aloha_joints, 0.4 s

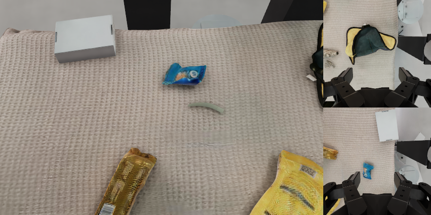R joints -1 -40 1 -153 0 114 46, 335 -247 306, 1 -1 -100, -100 1 -2, 62. L joints 0 -41 -1 -153 -1 113 45, 331 241 309, 1 0 -100, -100 0 -1, 85. Camera 740 -206 549, -45 0 -89, 0 100 0
[-0.003, -0.715, -0.018, -2.675, -0.017, 1.967, 0.778, 1.00, -0.010, -0.704, 0.015, -2.678, 0.003, 1.986, 0.803, 0.73]

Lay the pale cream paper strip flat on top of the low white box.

[-0.003, -0.715, -0.018, -2.675, -0.017, 1.967, 0.778, 1.00, 0.029, -0.369, 0.132, -2.646, 0.059, 2.281, 0.980, 0.42]
